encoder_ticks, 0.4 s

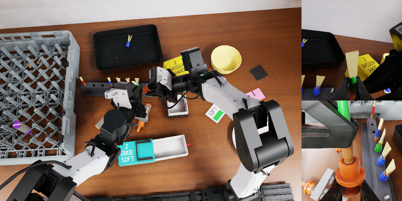R joints 16 107 65 -15 -55 -51, 361 -2 128, 7 88 -47, 100 -8 1, 20. L joints -35 87 25 53 -10 -23, 353 32 176, 89 -42 -16, -34 -86 38, 8. Camera 21 11 915, 36 -2 -93, -8 -100 -1
2227,3267,2791,1879,1418,1462,20,1654,3034,2336,2645,1932,1783,8

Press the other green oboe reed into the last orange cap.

2227,3267,2791,1878,1418,1462,16,1651,3043,2336,2652,1931,1783,2
